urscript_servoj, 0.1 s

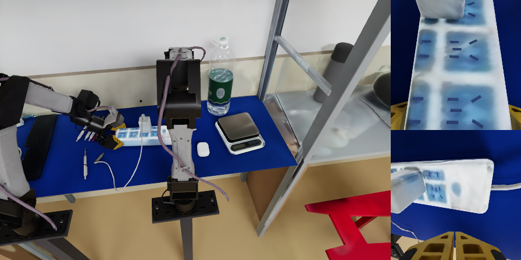R joints -6 98 78 -75 -18 1, 292 -209 125, -4 33 -94, -15 -94 -32, 0. L joints -21 115 63 -22 48 68, 313 -18 24, -9 -75 -65, -99 10 2, 66. Camera -330 -211 708, 68 -11 -73, -15 -99 0
servoj([-0.1100, 1.7059, 1.3621, -1.3082, -0.3192, 0.0250]) # right
rq_move(255) # right
servoj([-0.3600, 2.0025, 1.0977, -0.3910, 0.8322, 1.1819]) # left
rq_move(76) # left

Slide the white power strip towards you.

servoj([-0.1001, 1.7188, 1.3546, -1.3046, -0.3434, 0.0336]) # right
servoj([-0.3653, 1.9646, 1.0527, -0.3980, 0.8410, 1.1916]) # left
rq_move(187) # left
